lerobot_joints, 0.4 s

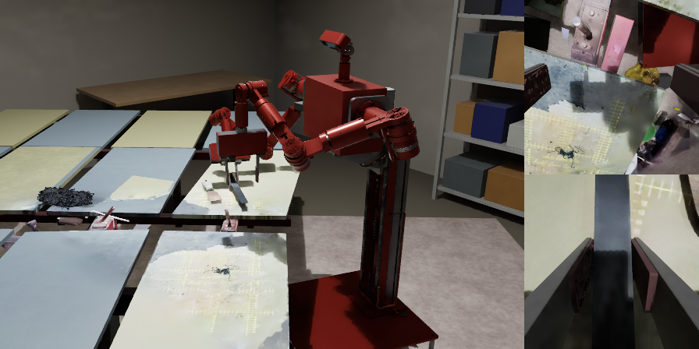R joints 125 -76 -81 -95 52 125 -65, 340 -257 31, 6 56 -83, 99 -11 0, 26. L joints -157 -109 145 -74 -52 120 20, 413 86 175, 0 0 -100, -100 9 0, 94. Camera 946 1738 827, -32 -88 -34, -94 34 0
{"right_j1.pos": 124.5, "right_j2.pos": -75.5, "right_j3.pos": -81.3, "right_j4.pos": -95.4, "right_j5.pos": 52.4, "right_j6.pos": 125.0, "right_j7.pos": -65.4, "right_grip.pos": 28, "left_j1.pos": -156.9, "left_j2.pos": -109.3, "left_j3.pos": 145.1, "left_j4.pos": -73.6, "left_j5.pos": -52.2, "left_j6.pos": 120.1, "left_j7.pos": 19.9, "left_grip.pos": 100}

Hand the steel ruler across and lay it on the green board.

{"right_j1.pos": 124.2, "right_j2.pos": -75.4, "right_j3.pos": -81.2, "right_j4.pos": -94.1, "right_j5.pos": 52.5, "right_j6.pos": 124.4, "right_j7.pos": -66.7, "right_grip.pos": 0, "left_j1.pos": -156.9, "left_j2.pos": -109.3, "left_j3.pos": 145.1, "left_j4.pos": -73.6, "left_j5.pos": -52.2, "left_j6.pos": 120.1, "left_j7.pos": 19.9, "left_grip.pos": 100}
